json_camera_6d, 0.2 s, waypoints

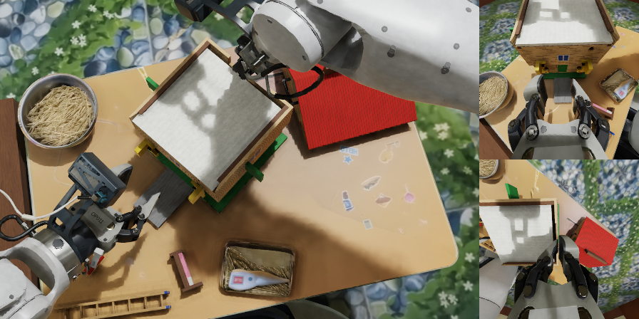R 13 -139 818, -25 2 97, 67 -72 18, 0. L -138 38 855, 60 -54 58, 75 64 -17, 47. Camera 949, 0 -25 -97
{"right": {"position": [0.013, -0.139, 0.818], "rotation": [-0.702, -0.692, -0.169, 0.667, -0.722, 0.183], "gripper": 0.000}, "left": {"position": [-0.138, 0.038, 0.855], "rotation": [0.281, -0.538, -0.795, 0.745, 0.644, -0.173], "gripper": 0.047}}

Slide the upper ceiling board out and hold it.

{"right": {"position": [0.013, -0.138, 0.818], "rotation": [-0.695, -0.697, -0.173, 0.672, -0.716, 0.187], "gripper": 0.000}, "left": {"position": [-0.134, 0.044, 0.847], "rotation": [0.283, -0.537, -0.794, 0.746, 0.644, -0.170], "gripper": 0.047}}
